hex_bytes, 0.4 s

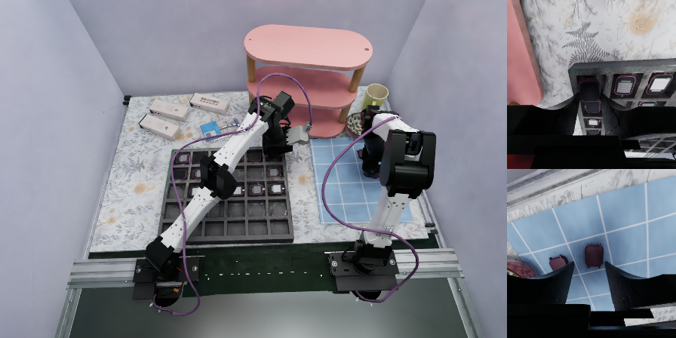R 400 897 541, 48 87 -9, -24 3 -97, 64. L 44 879 598, 29 96 4, -3 5 -100, 41. Camera 938, -3 86 51, 100 3 0

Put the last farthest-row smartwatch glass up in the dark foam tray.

80680A7FD80780280B4BE7FB7FA80980E7FB801AF6
